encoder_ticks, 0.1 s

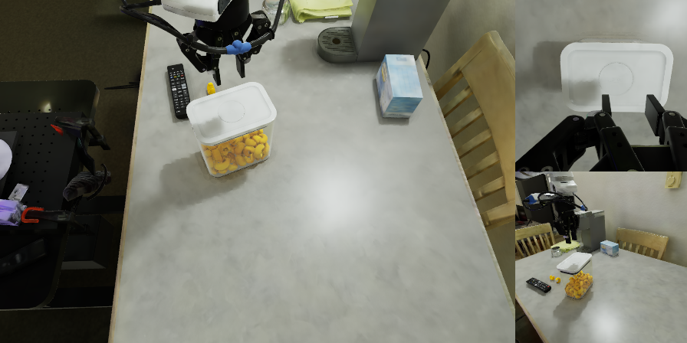R joints -9 4 10 -120 0 124 70, 558 14 260, 1 1 -100, 94 34 1, 38. Camera 578 -391 691, 3 45 -89, 100 -7 0
1945,2092,2166,684,2043,3459,2839,38

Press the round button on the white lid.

1942,2043,2164,686,2054,3403,2824,79
